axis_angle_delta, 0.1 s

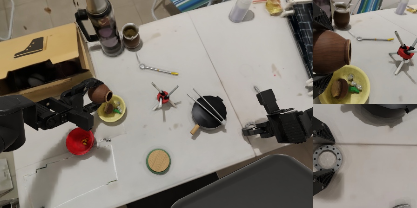R 206 -360 17, 17 1 -99, 1 -100 -1, 55. L 512 168 113, 37 -65 -66, -59 38 -71, 80. Camera 166 63 862, 30 -10 -95, -32 -95 0

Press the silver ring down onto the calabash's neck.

right position: -0.3 -1.0 3.5; rotation: -0.90 0.43 -0.05 0.5; gripper: 1.6
left position: 0.0 0.0 0.0; gripper: 3.8
